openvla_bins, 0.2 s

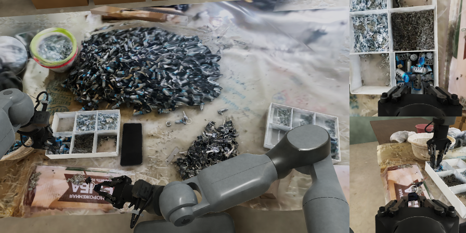R -237 225 808, -82 5 57, 25 -86 44, 21. L -447 110 951, 0 46 89, 1 89 -46, 22. Camera 931, 0 -46 -89

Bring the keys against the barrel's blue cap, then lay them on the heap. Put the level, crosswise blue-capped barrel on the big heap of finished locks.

128 128 128 128 128 128 0 128 129 127 128 129 130 0
